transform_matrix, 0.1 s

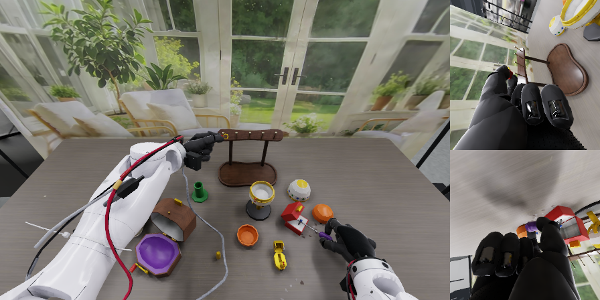R 421 -297 38, 47 51 -72, -74 67 0, 14, tips -12 -138 203, -2 -152 194, -10 -118 108, 4 -115 107, 15 -113 96. L 643 11 227, 30 -90 32, 68 -4 -73, 7, tips -4 148 193, 0 150 177, -8 128 111, 4 125 96, 20 119 86. Camera 167 -8 616, 73 1 -68, 2 -100 0
right matrix: -0.480 -0.740 0.472 0.421 -0.532 0.673 0.514 -0.297 -0.698 -0.005 -0.717 0.038; gripper: 0.014; thumb: -0.012 -0.138 0.203; index: -0.002 -0.152 0.194; middle: -0.010 -0.118 0.108; ring: 0.004 -0.115 0.107; little: 0.015 -0.113 0.096
left matrix: -0.671 0.678 0.300 0.643 -0.438 -0.036 -0.898 0.011 -0.598 -0.734 0.321 0.227; gripper: 0.007; thumb: -0.004 0.148 0.193; index: 0.000 0.150 0.177; middle: -0.008 0.128 0.111; ring: 0.004 0.125 0.096; little: 0.020 0.119 0.086

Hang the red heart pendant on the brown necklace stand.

right matrix: -0.479 -0.740 0.472 0.421 -0.533 0.673 0.514 -0.297 -0.698 -0.006 -0.716 0.038; gripper: 0.000; thumb: -0.012 -0.139 0.203; index: -0.002 -0.153 0.194
left matrix: -0.682 0.600 0.419 0.660 -0.547 -0.039 -0.836 0.016 -0.485 -0.799 0.355 0.233; gripper: 0.000; thumb: -0.005 0.149 0.193
